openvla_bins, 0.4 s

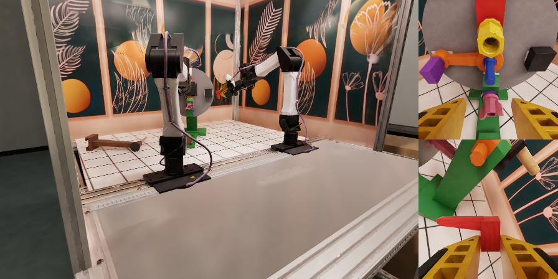R 75 -281 1374, -89 32 31, -12 -84 53, 19. L -107 -229 1108, 1 1 100, 100 -1 -1, 48. Camera 328, 0 -96 -26

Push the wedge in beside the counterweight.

110 109 104 168 90 137 18 128 128 128 128 128 128 131
